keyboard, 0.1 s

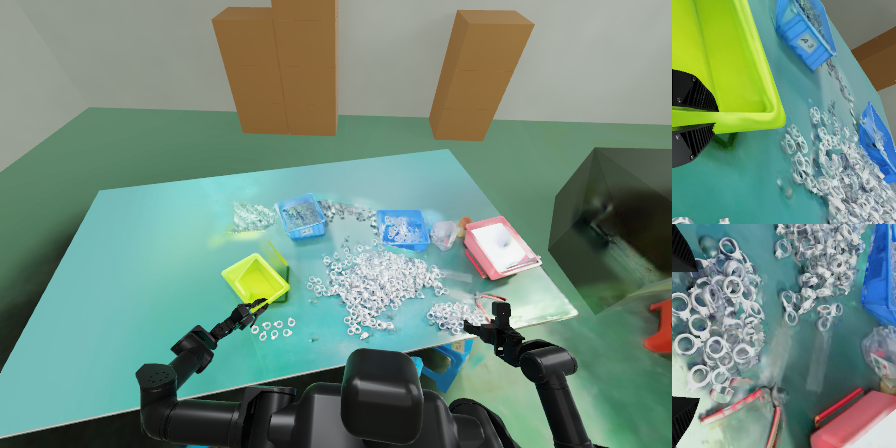R 543 1069 432, -2 74 67, 100 0 2, 94. L -308 1126 534, 56 42 71, 61 36 -70, 8. Camera 1196, 0 75 66, 100 0 0

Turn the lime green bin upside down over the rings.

L> r7 x8
